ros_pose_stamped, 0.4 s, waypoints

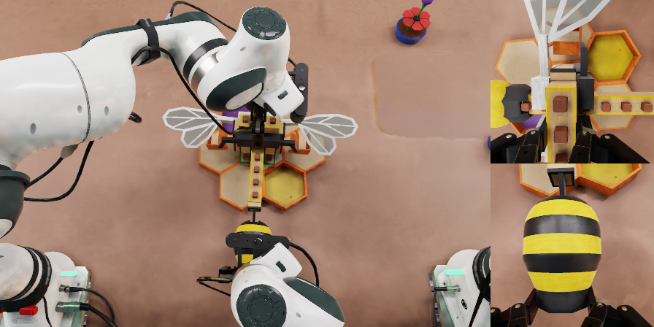R 5 18 114, 26 3 -97, -6 -100 -4, 57. L 336 -2 197, 0 0 -100, -100 7 0, 32. Camera -89 19 1042, 36 1 -93, 0 -100 -2
right_pose: {position: {x: 0.0051, y: 0.0182, z: 0.1138}, orientation: {x: -0.991, y: 0.030, z: -0.130, w: 0.018}}
right_gripper: {position: 0.0568}
left_pose: {position: {x: 0.3364, y: -0.0015, z: 0.1967}, orientation: {x: -0.681, y: 0.733, z: 0.002, w: 0.001}}
left_gripper: {position: 0.0321}

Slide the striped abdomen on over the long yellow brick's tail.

right_pose: {position: {x: 0.0195, y: 0.0187, z: 0.1101}, orientation: {x: -0.990, y: 0.030, z: -0.139, w: -0.005}}
right_gripper: {position: 0.0167}
left_pose: {position: {x: 0.3374, y: -0.0035, z: 0.1947}, orientation: {x: -0.681, y: 0.732, z: 0.002, w: 0.002}}
left_gripper: {position: 0.0001}
